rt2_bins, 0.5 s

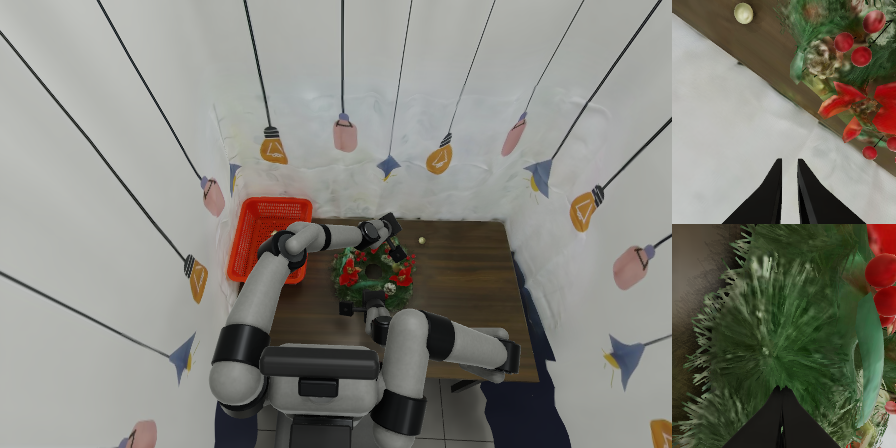R 322 -120 50, 63 11 -77, 77 4 64, 0. L 514 -171 170, 50 -27 -82, -36 80 -48, 9. Camera -106 -37 1244, 51 3 -86, 4 -100 -1

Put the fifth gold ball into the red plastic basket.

0 143 99 181 152 155 104 212 128 185 186 125 146 167 212
